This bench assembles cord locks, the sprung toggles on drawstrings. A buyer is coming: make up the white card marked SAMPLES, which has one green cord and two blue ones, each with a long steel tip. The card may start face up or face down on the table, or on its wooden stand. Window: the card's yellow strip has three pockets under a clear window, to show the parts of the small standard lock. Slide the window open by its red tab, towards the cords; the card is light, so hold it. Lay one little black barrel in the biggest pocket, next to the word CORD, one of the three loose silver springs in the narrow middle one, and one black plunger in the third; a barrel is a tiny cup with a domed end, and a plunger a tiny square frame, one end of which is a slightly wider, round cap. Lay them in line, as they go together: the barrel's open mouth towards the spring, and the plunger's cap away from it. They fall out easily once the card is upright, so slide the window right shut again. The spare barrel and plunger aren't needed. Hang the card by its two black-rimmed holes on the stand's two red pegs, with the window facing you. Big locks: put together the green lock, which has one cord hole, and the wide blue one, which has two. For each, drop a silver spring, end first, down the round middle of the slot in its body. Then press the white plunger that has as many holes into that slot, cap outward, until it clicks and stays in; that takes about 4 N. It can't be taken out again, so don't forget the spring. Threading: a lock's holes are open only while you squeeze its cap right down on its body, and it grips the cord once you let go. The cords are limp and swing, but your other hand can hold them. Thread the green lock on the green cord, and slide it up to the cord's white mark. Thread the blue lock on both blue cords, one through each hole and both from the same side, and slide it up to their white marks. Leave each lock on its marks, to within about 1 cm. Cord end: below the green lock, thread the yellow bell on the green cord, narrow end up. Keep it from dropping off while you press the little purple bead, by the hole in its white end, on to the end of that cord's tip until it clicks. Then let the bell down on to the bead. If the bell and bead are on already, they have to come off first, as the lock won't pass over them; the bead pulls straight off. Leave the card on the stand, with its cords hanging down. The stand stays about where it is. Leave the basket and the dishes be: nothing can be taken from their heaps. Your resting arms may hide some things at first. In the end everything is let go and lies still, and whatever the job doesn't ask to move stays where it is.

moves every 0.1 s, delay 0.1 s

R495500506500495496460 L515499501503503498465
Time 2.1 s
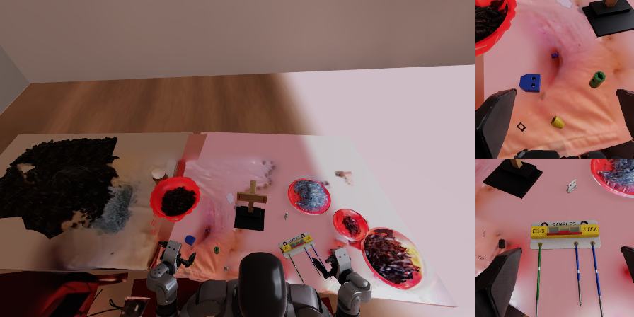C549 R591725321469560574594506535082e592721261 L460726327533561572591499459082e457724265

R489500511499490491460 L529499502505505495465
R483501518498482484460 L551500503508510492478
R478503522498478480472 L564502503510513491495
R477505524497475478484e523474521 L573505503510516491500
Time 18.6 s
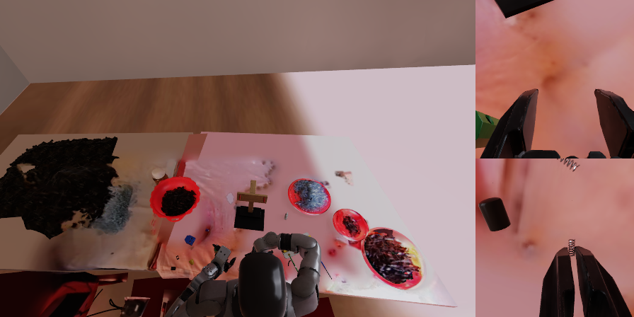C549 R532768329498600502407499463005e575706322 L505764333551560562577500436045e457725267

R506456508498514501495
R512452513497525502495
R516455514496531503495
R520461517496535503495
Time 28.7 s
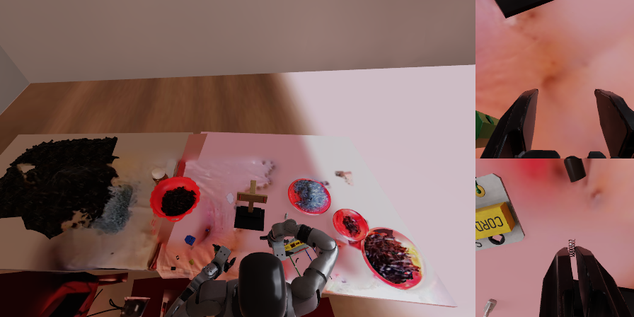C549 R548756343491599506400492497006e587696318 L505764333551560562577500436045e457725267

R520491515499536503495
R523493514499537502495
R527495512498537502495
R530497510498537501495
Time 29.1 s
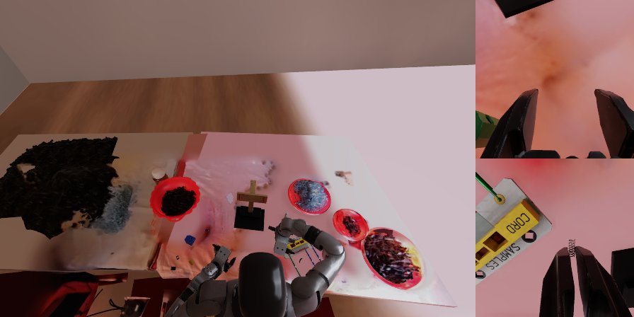C549 R558754348493599508409490539006e592695314 L505764333551560562577500436045e457725267

R532499507497537500495
R534500505497537500495
R537502502497537499495
R538503499496537499495
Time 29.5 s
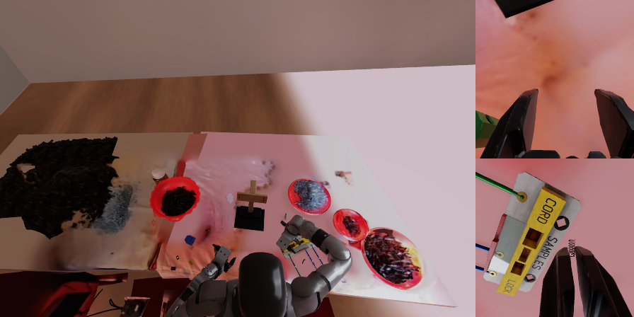C549 R570755348497600506433494574006e595695310 L505764333551560562577500436045e457725267

R535507497496534499495
R532510496496532499495
R520512497498520499495
R511513500500511499495
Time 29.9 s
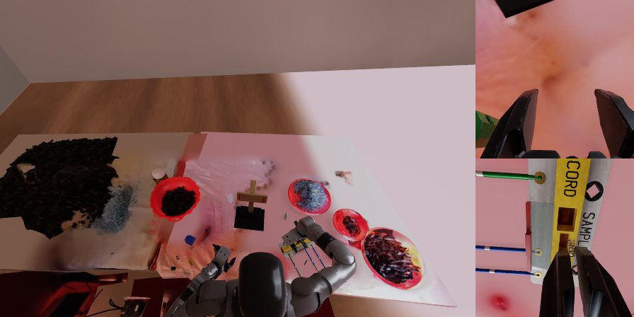C549 R581759346501600501463499593006e597695307 L505764333551560562577500436045e457725267

R504508501500504500495
R503505500
R503501500
R502501499
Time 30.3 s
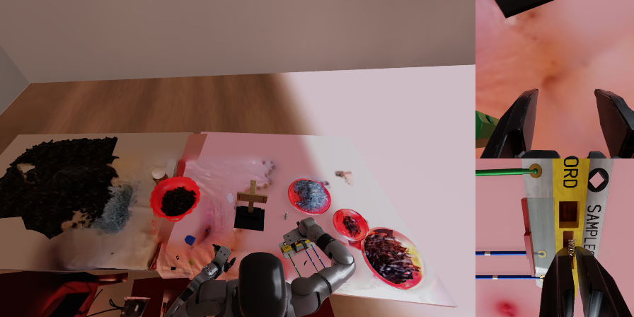C549 R581761347501600501465499594006e597697307 L505764333551560562577500436045e457725267

R502501499
R502501499
R502500499
R502500499
hold
R502500500
R503500500
R502500500
hold
R502503499
R502506499499501500495
R502508500
R502508500
R502506499
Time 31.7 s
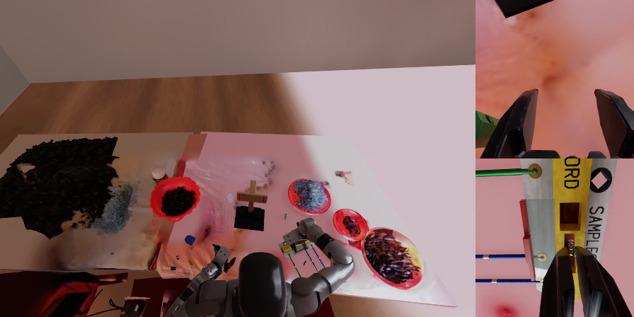C549 R581763347500600500466500594006e597698308 L505764333551560562577500436045e457725267

R502505499
R501503500
R501502500
hold
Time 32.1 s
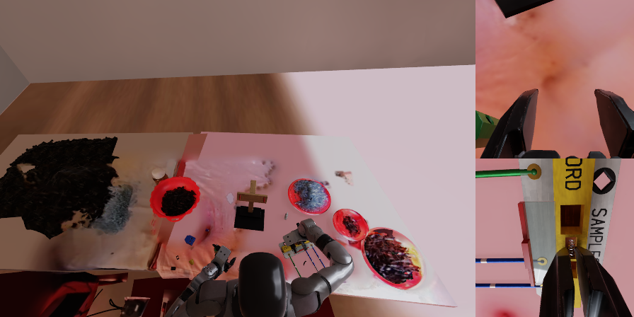C549 R581764346500600500466500594006e596698308 L505764333551560562577500436045e457725267

R502501500
R502501500
hold
hold
hold
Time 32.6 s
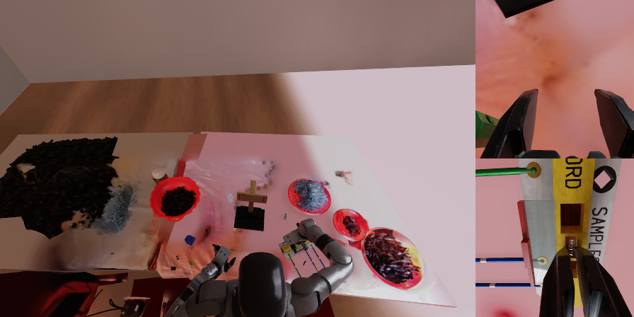C549 R582764346500600500467500594006e596698308 L505764333551560562577500436045e457725267

R500500500499500500530
R500500500499500500530
R500500500500500500522
R500500499500500500505
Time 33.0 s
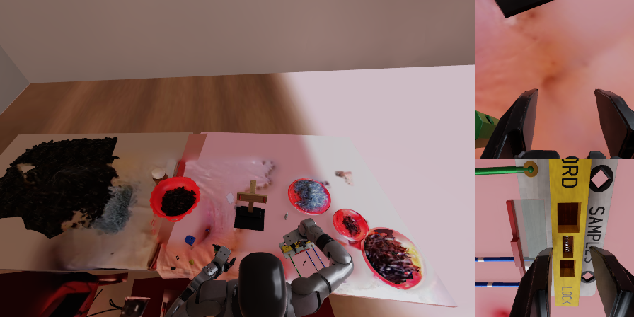C549 R582764347500600500466500594034e596698308 L505764333551560562577500436045e457725267

hold
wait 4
R501493499
R500485499
R494477498501492501500
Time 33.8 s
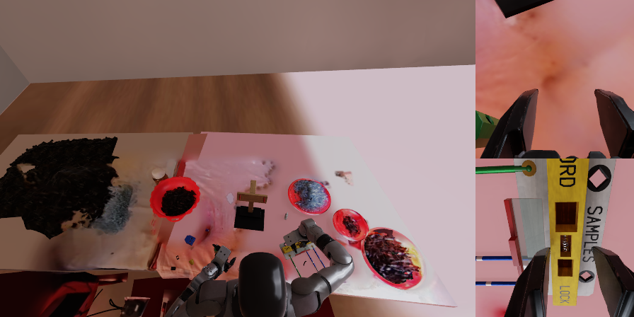C549 R583763346502600500466501594034e597697307 L505764333551560562577500436045e457725267

R486473499504485503500
R479476495505476504500
R475479494507471504500
R473482492507467504500
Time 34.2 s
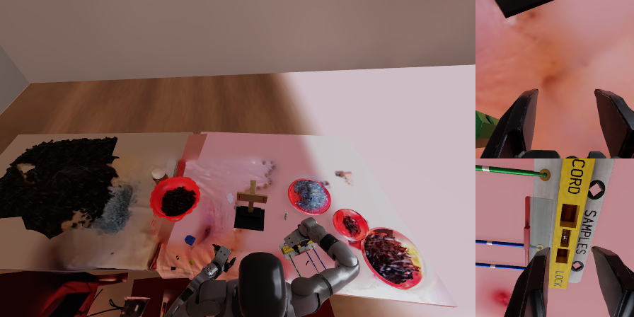C549 R578755344498600504446496584034e599693305 L505764333551560562577500436045e457725267

R473484491507466503500
R474486490507466502500
R474487489506467501500
R475490487505467500500
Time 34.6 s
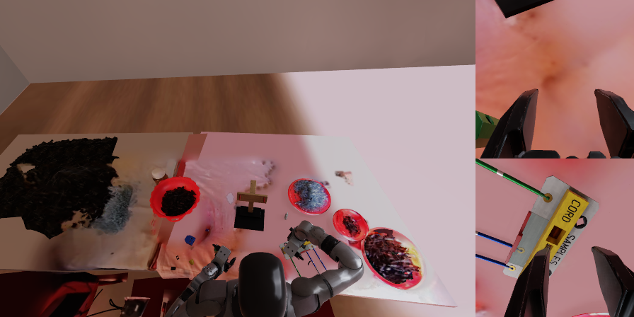C549 R569750341493599510418489557034e600690304 L505764333551560562577500436045e457725267

R475492486505467499500
R476496485504467498500
R476499485503466498500
R476504484501466497500
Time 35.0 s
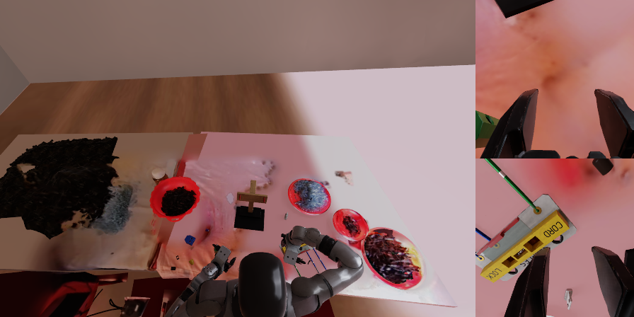C549 R561748336491599512403489521034e599690305 L505764333551560562577500436045e457725267

R478508483500467496500
R480512484499467495500
R481516484498467494500
R484520487497468493500
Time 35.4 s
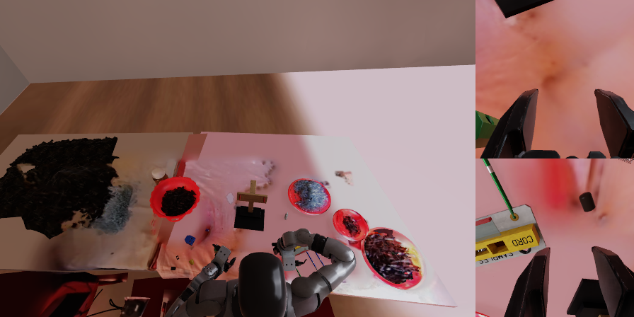C549 R552752331491599507402493480034e594693311 L505764333551560562577500436045e457725267

R487522489497471493500
R492520493497477494500
R494516496497483495500
R498509499498491497500
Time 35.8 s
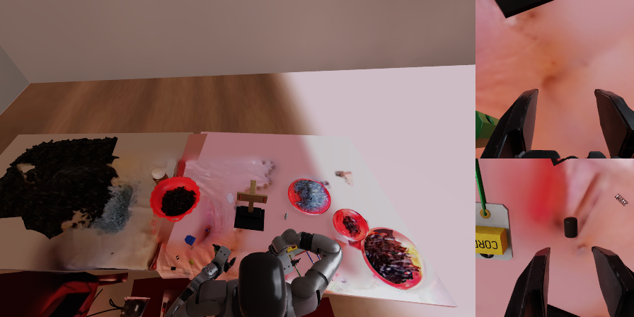C549 R547759328497600502412498453034e588698317 L505764333551560562577500436045e457725267

R500504499499496499500
hold
hold
hold
